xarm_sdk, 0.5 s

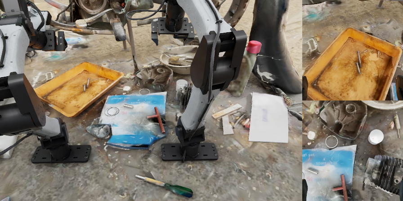R 272 -171 311, 48 2 -88, 1 -100 -2, 98. L 278 271 304, 82 -2 -57, -1 -100 1, 98. Camera -448 -93 636, 76 0 -65, -1 -100 -1
right.set_servo_cartesian([271.9, -171.2, 310.7, -178.5, -28.7, -0.2])
right.set_gripper_position(850)
left.set_servo_cartesian([277.6, 271.5, 304.3, 179.1, -55.5, 0.0])
left.set_gripper_position(850)

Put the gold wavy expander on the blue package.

right.set_servo_cartesian([262.3, -131.6, 278.2, -182.7, -25.4, 17.0])
right.set_gripper_position(783)
